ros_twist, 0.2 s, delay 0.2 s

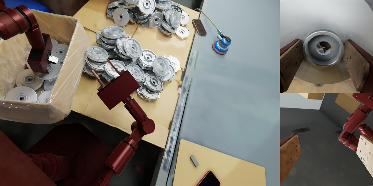R 417 33 279, 11 95 30, -88 23 -41, 61. L 322 291 105, -8 10 -99, -78 -63 0, 43. Camera 199 -193 759, 44 11 -89, 60 -77 20

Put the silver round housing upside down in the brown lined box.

right_twist: {linear: {x: 0.000, y: 0.000, z: 0.000}, angular: {x: 0.00, y: 0.00, z: 0.00}}
right_gripper: {position: 0.062}
left_twist: {linear: {x: 0.005, y: -0.004, z: -0.048}, angular: {x: 0.00, y: -0.01, z: -0.01}}
left_gripper: {position: 0.000}
